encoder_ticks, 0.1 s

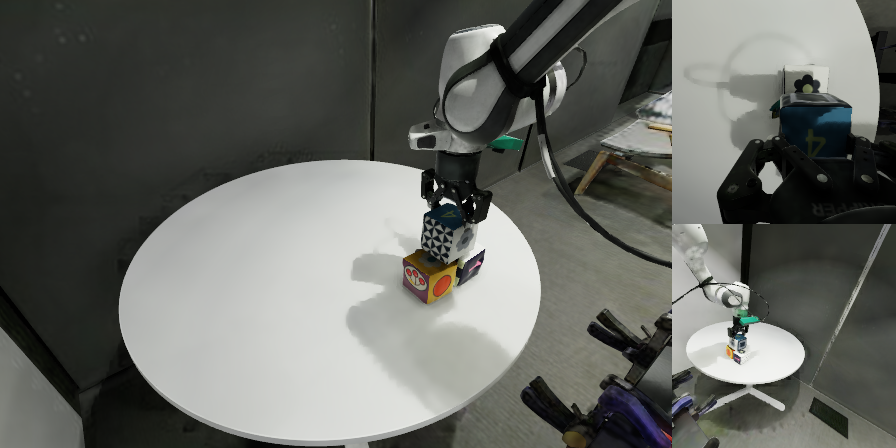R joints 11 19 -8 -125 5 143 -89, 552 30 144, -2 -1 -100, -100 -1 2, 70. Camera 197 529 549, 69 -45 -56, -57 -82 -5
2174,2270,1960,621,2101,3677,1039,70

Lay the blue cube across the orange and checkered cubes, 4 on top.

2167,2250,1964,596,2112,3695,1021,31
